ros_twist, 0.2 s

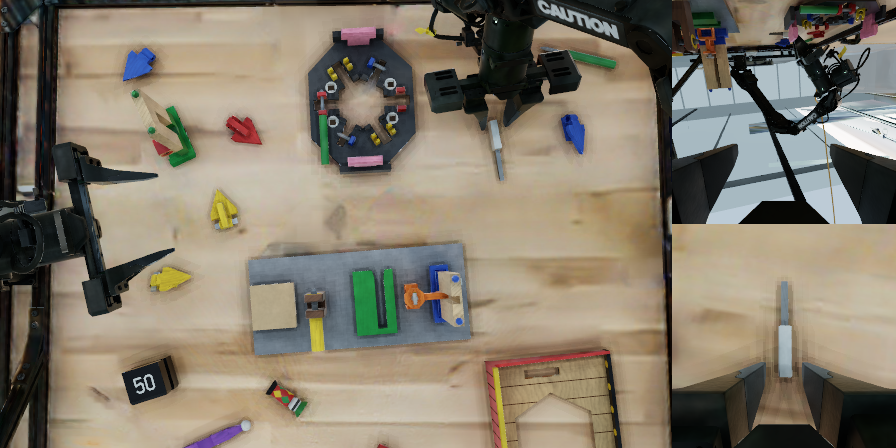R 186 -193 19, -50 -7 -87, -16 99 1, 28. L 51 218 184, 22 -97 -8, 98 21 7, 80. Camera 3 -4 870, 5 3 -100, 0 -100 -3

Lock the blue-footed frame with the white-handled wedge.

right_twist: {linear: {x: -0.011, y: -0.003, z: -0.016}, angular: {x: 0.00, y: 0.00, z: 0.00}}
right_gripper: {position: 0.029}
left_twist: {linear: {x: 0.000, y: 0.000, z: 0.000}, angular: {x: 0.00, y: 0.00, z: 0.00}}
left_gripper: {position: 0.080}
